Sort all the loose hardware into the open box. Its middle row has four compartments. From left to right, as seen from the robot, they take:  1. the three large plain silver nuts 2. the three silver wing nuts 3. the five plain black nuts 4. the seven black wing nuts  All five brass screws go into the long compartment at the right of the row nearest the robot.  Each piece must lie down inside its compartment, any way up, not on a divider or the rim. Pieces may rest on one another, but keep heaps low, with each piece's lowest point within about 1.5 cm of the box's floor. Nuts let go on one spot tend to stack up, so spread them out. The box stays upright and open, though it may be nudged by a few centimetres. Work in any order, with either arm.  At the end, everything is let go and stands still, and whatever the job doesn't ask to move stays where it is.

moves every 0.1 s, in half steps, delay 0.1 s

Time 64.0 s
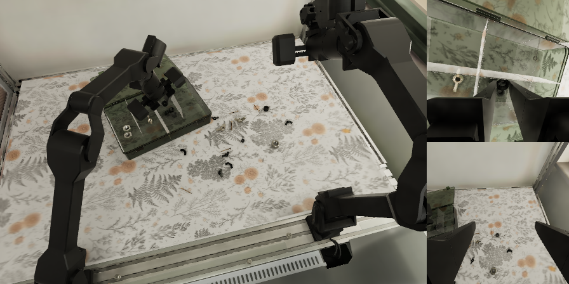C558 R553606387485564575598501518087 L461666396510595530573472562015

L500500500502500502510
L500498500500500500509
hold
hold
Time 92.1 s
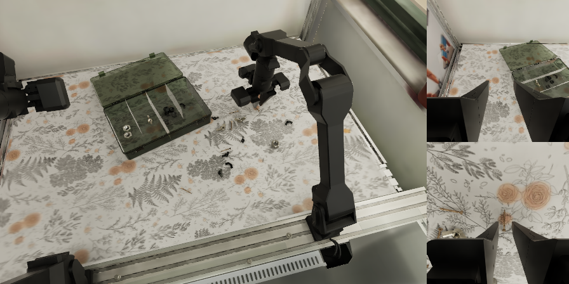C558 R539675399500600500590500543019 L403608353484567573598500521035

R500510502
R500508500
R500506500
R500504500
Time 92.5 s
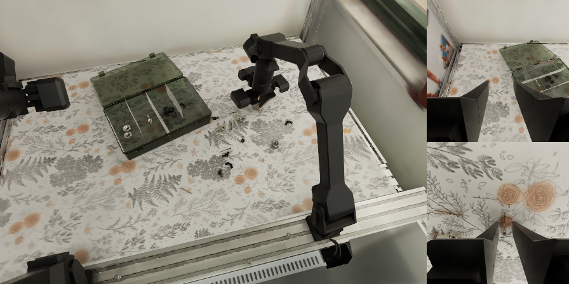C558 R539677399500600500590500543019 L403608353484567573598500521035

R500502500500498498481
R500502500500498498481
R498502500500500500495
hold
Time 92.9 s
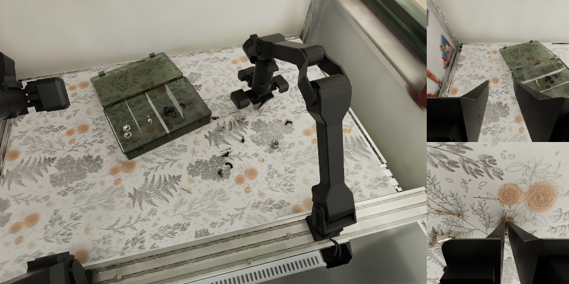C558 R538677399500600500590499543003 L403608353484567573598500521035

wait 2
R500478500
R502456498
R465440490502498500498
R431436479503498503498
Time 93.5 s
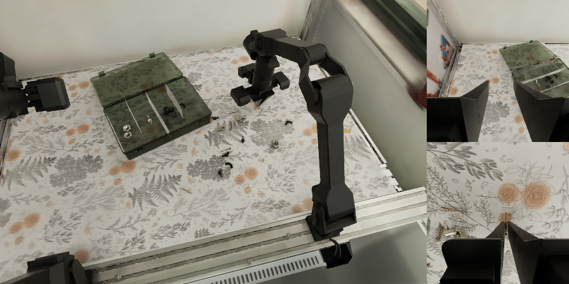C558 R538672399501600500590499543003 L403608353484567573598500521035

R410436472503498505498
R412436473503500505498
R450460485
R483486494
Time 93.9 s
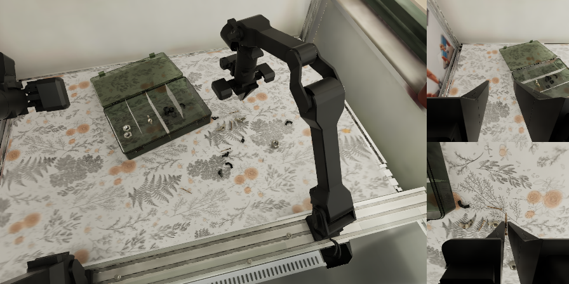C558 R522660394499600503590500544003 L403608353484567573598500521035

hold
hold
hold
hold
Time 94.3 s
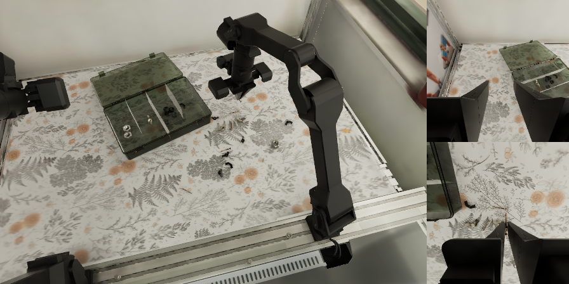C558 R521660394498600503590500544003 L403608353484567573598500521035

hold
R476500499
R414500490503498503498
R342500472507496506498
R305500447506498510498
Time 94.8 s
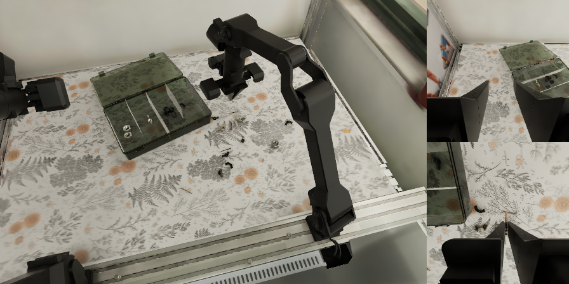C558 R510660393498600505589500545003 L403608353484567573598500521035

R318502432504498509498
R379504443503498507498
R452504475
R492502498
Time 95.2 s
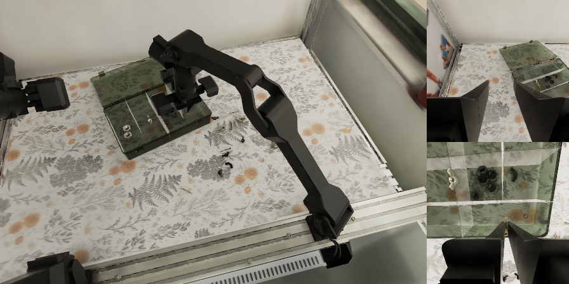C558 R480661382493599508588503547003 L403608353484567573598500521035

R503500505
hold
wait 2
R500512500
R498520502
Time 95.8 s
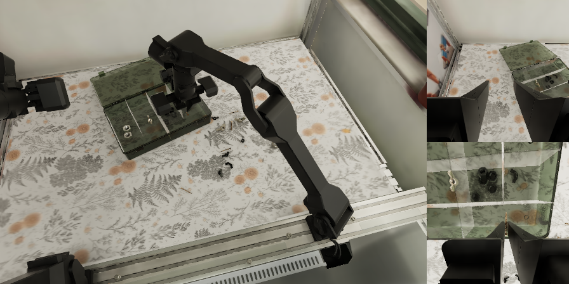C558 R480661382493599508589503546003 L403608353484567573598500521035

R498526502
R498526502
R498526500
R496526499
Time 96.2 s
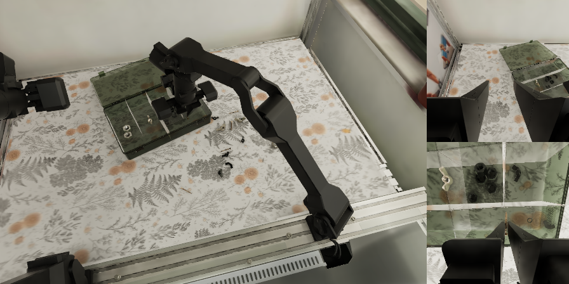C558 R480667382493599508589502546003 L403608353484567573598500521035

R496526499
R498526502
R498524502
R500520502
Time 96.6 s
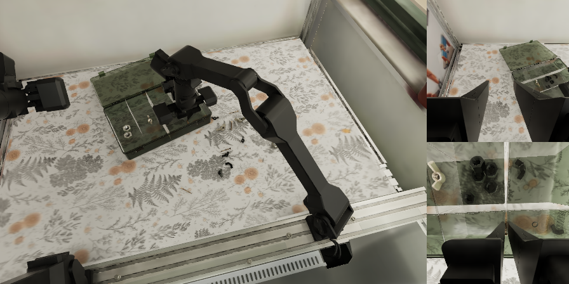C558 R480672382493599508589502546003 L403608353484567573598500521035

R500514500
R500508500
R500502502500500500514
R500500500500500500508
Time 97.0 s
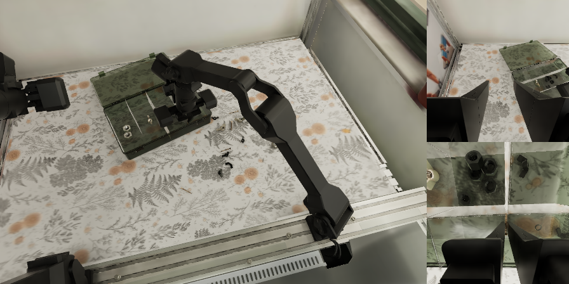C558 R480674382493599508589502546003 L403608353484567573598500521035

R500500502500502500506
R500498500500502500494
R500498502500500502506
hold
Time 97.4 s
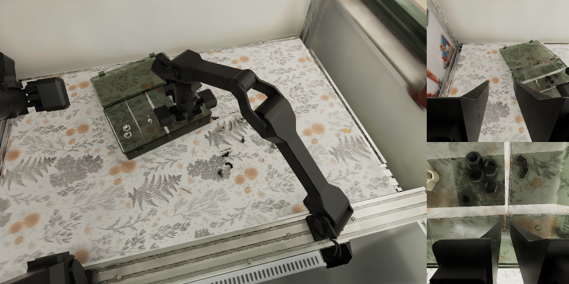C558 R480674382493599508589502546011 L403608353484567573598500521035

hold
hold
hold
R500478498
R500458498
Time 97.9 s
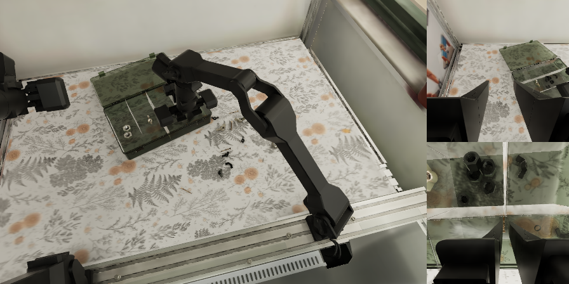C558 R480674382493599508589503546009 L403608353484567573598500521035

R501434496
R506424493
R536428495498512500500
R568436496497522497500
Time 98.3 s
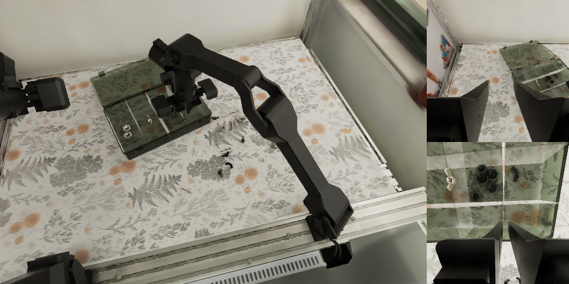C558 R481661382493599508589503545009 L403608353484567573598500521035

R584442500495528497509
R582442499495528497509
R547464498498518498500
R516488499500506500500
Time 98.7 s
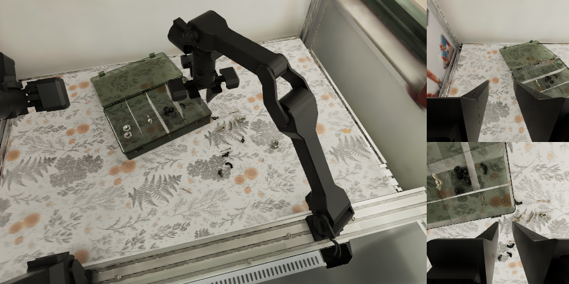C558 R496648382497600506596502527018 L403608353484567573598500521035

hold
hold
hold
hold
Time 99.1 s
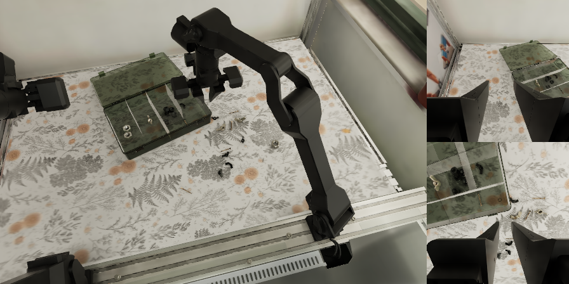C558 R496648381497600506596502527018 L403608353484567573598500521035

hold
R504508501498502500500
R517524506498510498500
R535544510497520497500
R551560511495528497500
R562570507494532499500
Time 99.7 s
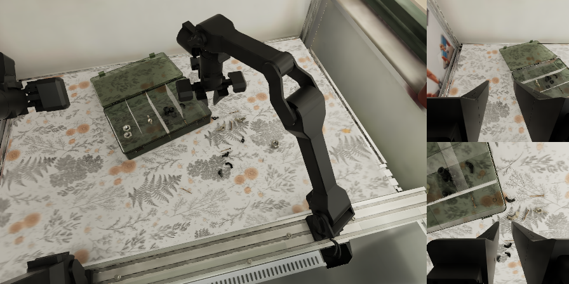C558 R500654382498600504598501519018 L403608353484567573598500521035

R564572499494532499500
R560566495495530497500
R551552493497524497500
R532532493498516500500
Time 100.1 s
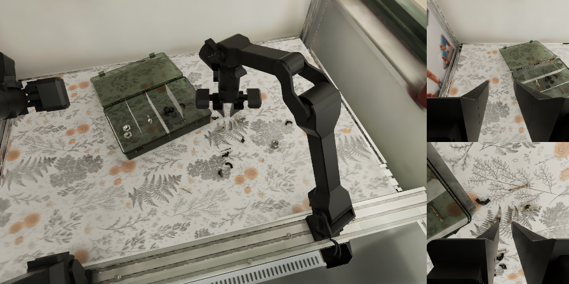C558 R513667382501600501600499498018 L403608353484567573598500521035

R515514497500508500500
hold
hold
hold
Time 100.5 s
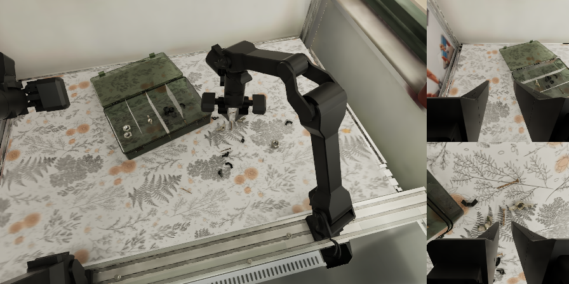C558 R516670381501600500600499493018 L403608353484567573598500521035

hold
R500510500500496500500
R500522502
R498530500
R498532500500498500500
R498522502
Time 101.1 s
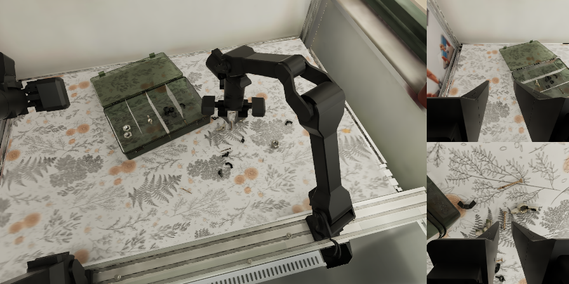C558 R516674381501600501600499494018 L403608353484567573598500521035

R500512500
R500508498
R500506500
R500504500
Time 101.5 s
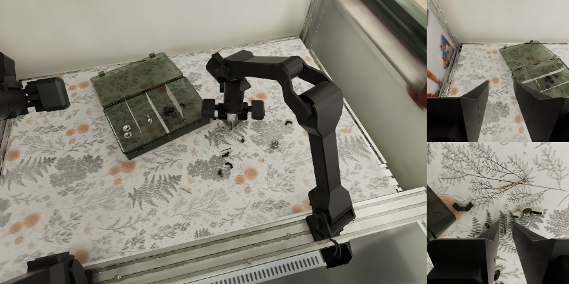C558 R516677381501600501600499494018 L403608353484567573598500521035

R500502500500498500483
R500502500500498500483
hold
hold
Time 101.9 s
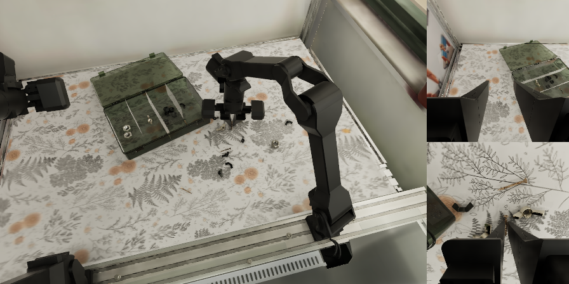C558 R516677381501600501600499495003 L403608353484567573598500521035

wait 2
R500478498
R498458498
R467440503503490503498
R437434507505478503498
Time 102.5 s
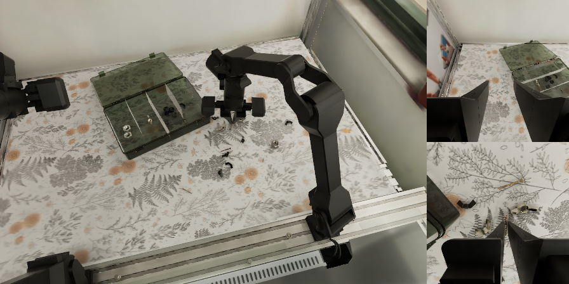C558 R515672381501600501600499496003 L403608353484567573598500521035

R423432508507472504498
R425434508507472504498
R456462505504482501498
R485486501502494500498
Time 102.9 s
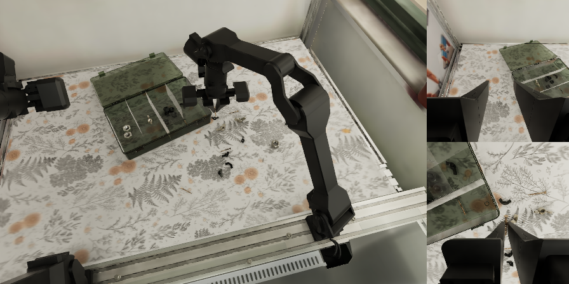C558 R501660383498600505599501514003 L403608353484567573598500521035

hold
hold
hold
hold
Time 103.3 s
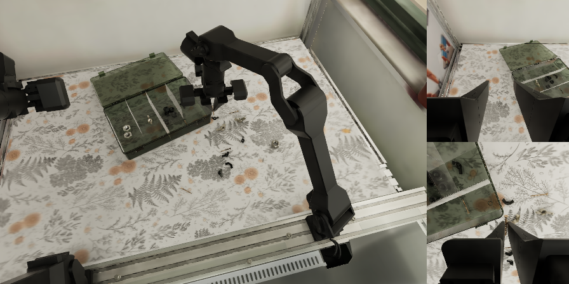C558 R501660383498600505599501515003 L403608353484567573598500521035

R491498504502494500498
R470500508505478503498
R443498510509458506498
R426500511513444505498
R423500508515442505498
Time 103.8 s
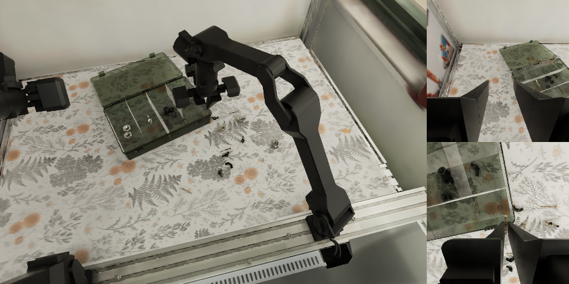C558 R493660384495600508594502533003 L403608353484567573598500521035

R433504506513450505498
R454502502509466504498
R481500502504486501498
R496500501
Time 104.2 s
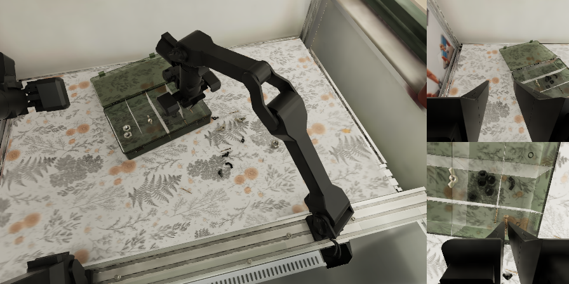C558 R482661385488598513580502560003 L403608353484567573598500521035

hold
hold
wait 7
R500512500
R502522502
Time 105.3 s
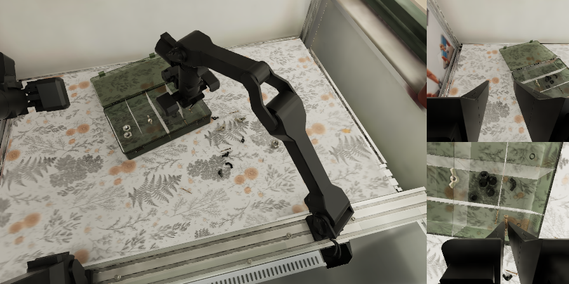C558 R482661385488598513580502561003 L403608353484567573598500521035

R500528502
R500526502
R498528500
R498526500
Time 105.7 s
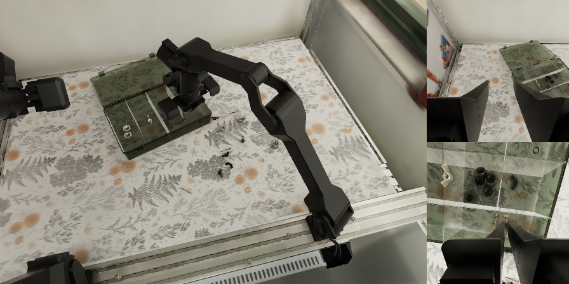C558 R482666386488598513580502560003 L403608353484567573598500521035

R498528500
R498528502
R498526502
R500524500
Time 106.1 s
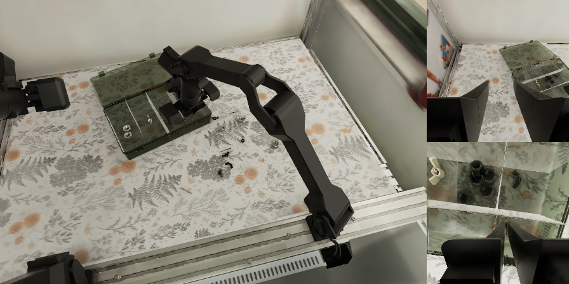C558 R482672386488598513580502560003 L403608353484567573598500521035

R500516500
R500508500
R498502502500500500514
R500500502500500500508
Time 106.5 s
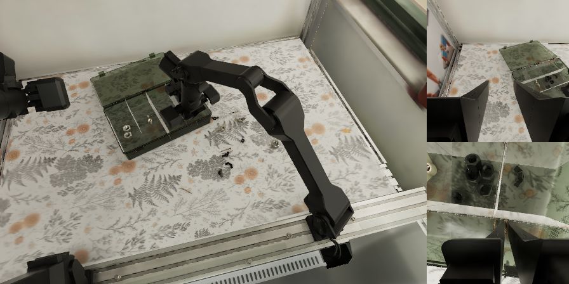C558 R482675386488598513580502560003 L403608353484567573598500521035

R502498502500500500506
R500498502500500500494
R498498502500500502506
hold
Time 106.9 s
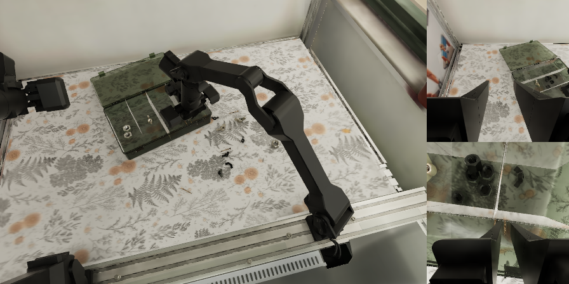C558 R482675386488599513580502560011 L403608353484567573598500521035

hold
hold
hold
R500476498
R499454496
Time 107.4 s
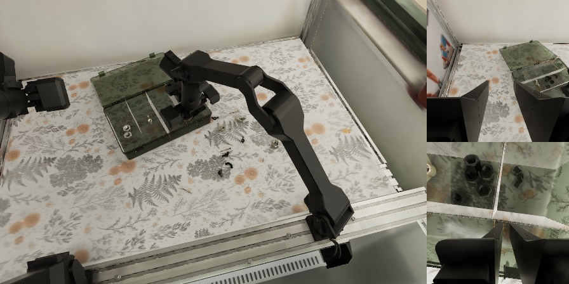C558 R482675386488599512580502560009 L403608353484567573598500521035

R495432487
R494420478
R497438465500496498509
R501460459498492498508
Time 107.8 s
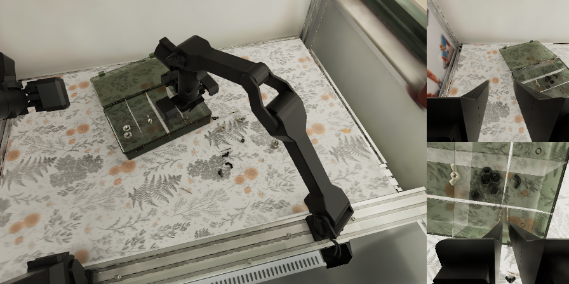C558 R481661383488598512579502561012 L403608353484567573598500521035

R500488473
R500498490
hold
hold
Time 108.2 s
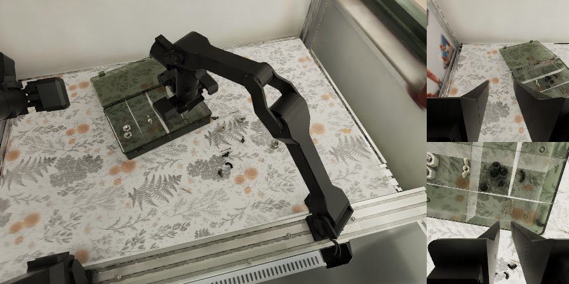C558 R481658379488599511578502563016 L403608353484567573598500521035

R500504498
hold
R495504487500498498500
R485510456498492498500
R476522411495482495500
R475532370494474490500
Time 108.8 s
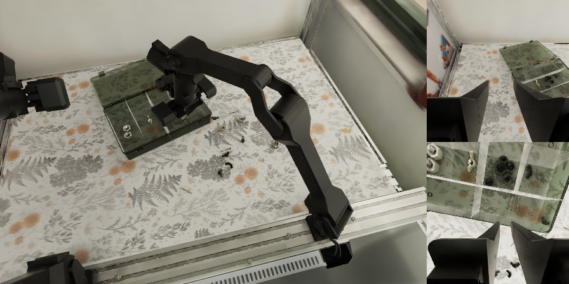C558 R479660370490599509574501568016 L403608353484567573598500521035

R484538347492470488500
R498540340492468488500
R515540348494468489500
R525536364496470489500
